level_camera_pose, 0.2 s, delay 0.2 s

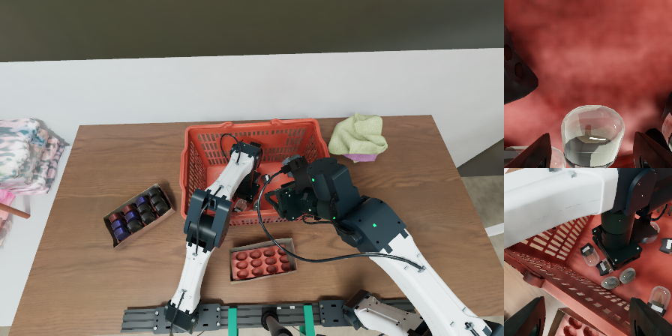R 65 582 233, -60 66 45, 78 35 53, 54. L -32 878 318, -7 96 -27, 91 -5 -42, 54. Camera 916, 0 89 46, 100 0 0
R516645308440566545578535553054 L492719330493596473591495458054

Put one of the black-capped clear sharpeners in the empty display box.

R516645308440566545578535553055 L492723328492594468591494458048
